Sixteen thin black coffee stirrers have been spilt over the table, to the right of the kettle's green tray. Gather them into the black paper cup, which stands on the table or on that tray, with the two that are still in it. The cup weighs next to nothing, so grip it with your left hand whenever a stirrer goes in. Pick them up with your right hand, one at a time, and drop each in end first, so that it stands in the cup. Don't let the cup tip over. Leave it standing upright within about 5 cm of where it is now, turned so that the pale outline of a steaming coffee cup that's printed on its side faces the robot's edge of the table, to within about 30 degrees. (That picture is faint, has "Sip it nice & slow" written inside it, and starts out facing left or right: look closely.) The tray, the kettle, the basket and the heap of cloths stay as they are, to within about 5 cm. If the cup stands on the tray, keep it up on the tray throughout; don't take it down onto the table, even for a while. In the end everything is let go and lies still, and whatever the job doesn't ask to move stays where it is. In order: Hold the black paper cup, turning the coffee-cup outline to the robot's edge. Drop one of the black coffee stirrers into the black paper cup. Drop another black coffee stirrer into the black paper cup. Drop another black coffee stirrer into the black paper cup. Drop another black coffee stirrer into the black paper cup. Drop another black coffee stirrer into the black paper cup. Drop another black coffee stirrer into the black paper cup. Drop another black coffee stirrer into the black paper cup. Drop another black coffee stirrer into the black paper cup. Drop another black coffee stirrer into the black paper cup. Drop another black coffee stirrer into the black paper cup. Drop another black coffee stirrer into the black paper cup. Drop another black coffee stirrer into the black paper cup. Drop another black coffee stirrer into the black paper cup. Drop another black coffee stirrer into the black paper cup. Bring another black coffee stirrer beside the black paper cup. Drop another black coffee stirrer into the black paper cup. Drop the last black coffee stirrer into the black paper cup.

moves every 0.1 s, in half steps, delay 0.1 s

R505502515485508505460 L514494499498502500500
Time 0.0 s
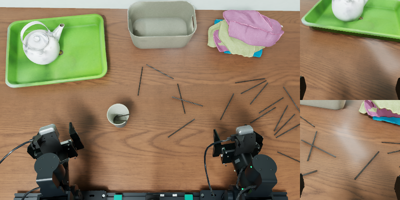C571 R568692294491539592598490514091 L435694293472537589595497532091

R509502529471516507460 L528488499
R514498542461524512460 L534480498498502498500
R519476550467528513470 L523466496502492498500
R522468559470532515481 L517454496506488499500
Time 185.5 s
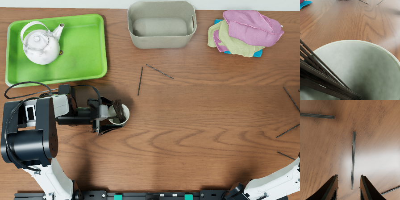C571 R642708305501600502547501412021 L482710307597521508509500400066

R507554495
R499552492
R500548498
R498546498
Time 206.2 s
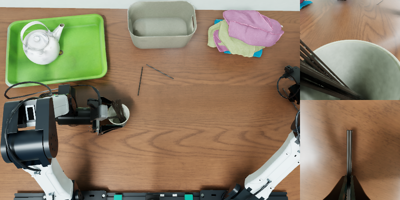C571 R641723329495600499590505542003 L482710307597521508509500400066

R458370522541496508498
R428380519539494508498
R410404517533492509498
R400422514529492511498
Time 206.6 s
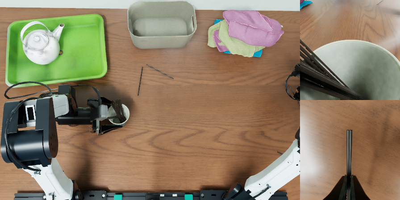C571 R637711327489599512590504543003 L482710307597521508509500400066

R396426513527494511498
R398424512527496511498
R398422510529498511498
R400426510527500511498
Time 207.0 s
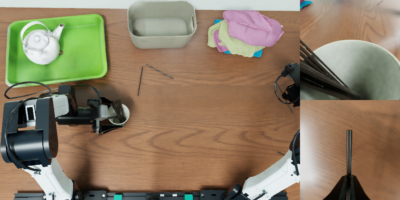C571 R623705326484597520588505547003 L482710307597521508509500400066

R399430508525500513498
R397432505525500513498
R397434503525500513498
R397436501525500513498
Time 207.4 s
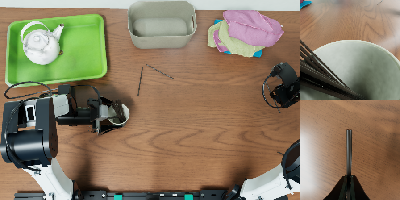C571 R609700325480594528587504549003 L482710307597521508509500400066

R397438501523500514498
R398442499521500514498
R396444499521502514498
R396444497521502514498
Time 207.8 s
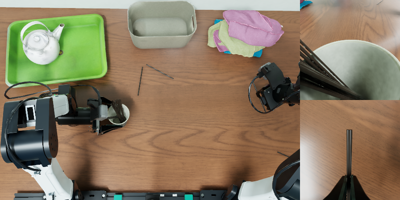C571 R595696324476591535586503551003 L482710307597521508509500400066

R396446493520502516498
R396448493520502516498
R394450491518502516498
R397452489516502516498
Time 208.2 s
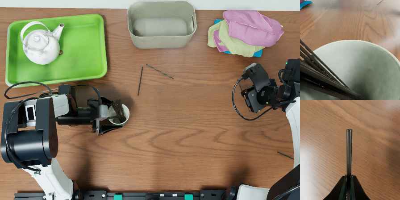C571 R580692323472586542585502552003 L482710307597521508509500400066

R399454487516502518498
R401456488516502518498
R401458486514504518498
R403458484514504516498
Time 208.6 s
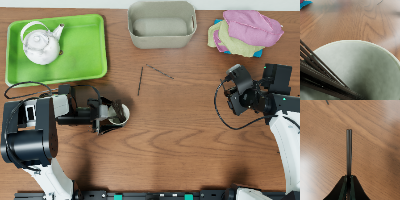C571 R565689322467581548584502555003 L482710307597521508509500400066

R405460482512506515498
R411462483513506513498
R411464483513506513498
R413466483513508513498
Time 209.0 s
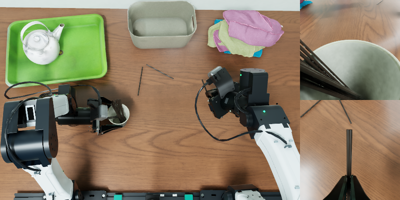C571 R549686320461576553582502557003 L482710307597521508509500400066

R415466483513508513498
R419468484513508513498
R419468484515508514498
R421468484514508516498
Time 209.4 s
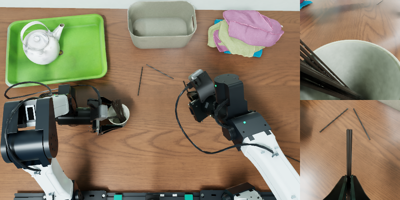C571 R534684318457570557581501559003 L482710307597521508509500400066

R421468484514508516498
R421468486512508515498
R421470486513508513498
R421478486513508513498
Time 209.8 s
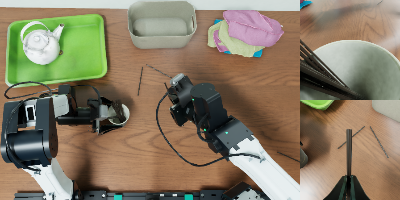C571 R519681316452562562579501561003 L482710307597521508509500400066

R423482488513508513498
R425484488513508513498
R425484488513508513498
R425484486515506514498
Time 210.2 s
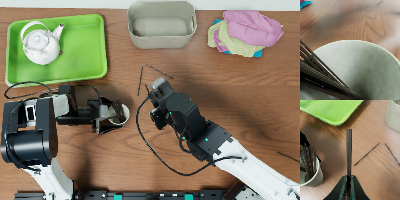C571 R505680314448554566579500562003 L482710307597521508509500400066

R423484486516504516498
R423484488516504516498
R423492486518504516498
R423492486520502516498
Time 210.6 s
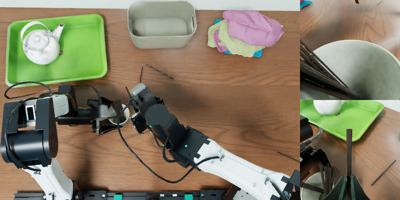C571 R490680313443543570578500563003 L482710307597521508509500400066

R431500485515504512498
R439512486507504507498
R465528492504504504498
R482532500503504508498
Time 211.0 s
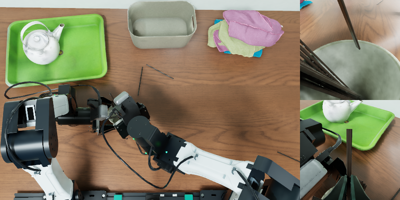C571 R479685310441536572577497564003 L482710307597521508509500400066

R498530502501504508498
R508540497
R506520497498502504524
R500498498499502506524
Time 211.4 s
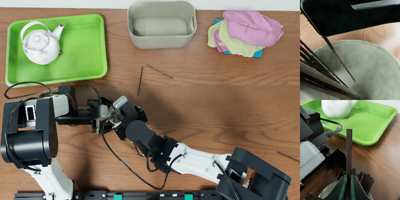C571 R479693311441535573577497563006 L482710307597521508509500400066

R496484498499502508516
R496482498499502506500
R496484498499502506500
R496484498499502506500
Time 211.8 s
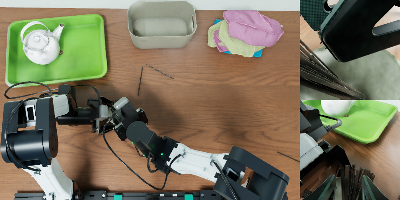C571 R479694310441535573577497563025 L482710307597521508509500400066

R523482510490496495500
R548482521482488482500
R554462542480482482500
R538440556485476488500
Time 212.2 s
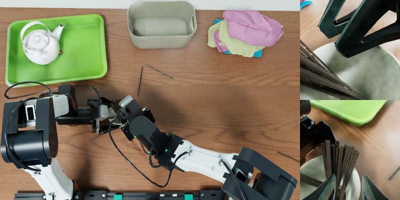C571 R487699312448550569578495563025 L482710307597521508509500400066

R517436564489470493500
R513442566489466491500
R509448563491466491500
R505458569491468489500
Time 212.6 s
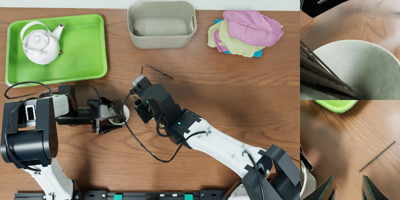C571 R497696323451565558574496567025 L482710307597521508509500400066

R507476569487468487500
R510480573488468485500
R512478580490468485500
R509476583492468485500
